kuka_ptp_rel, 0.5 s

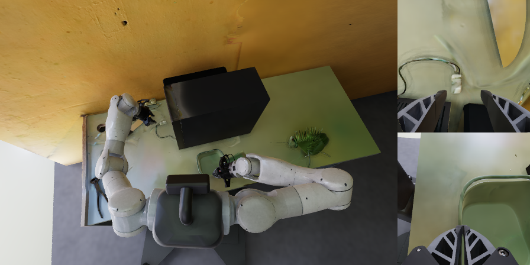R joints -159 10 116 -138 26 16 23, 196 -109 75, 4 57 -82, 99 11 12, 2. L joints 42 -58 -60 -58 -158 -25 84, 534 228 69, 15 -39 -91, 93 36 0, 45. Camera -47 -40 1197, 39 1 -92, -2 -100 -2

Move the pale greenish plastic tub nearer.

R: PTP_REL {A1 -2.23, A2 11.03, A3 0.03, A4 -1.73, A5 8.22, A6 1.83, A7 -11.66}
R: GRIP(0.0)
L: GRIP(44.8)
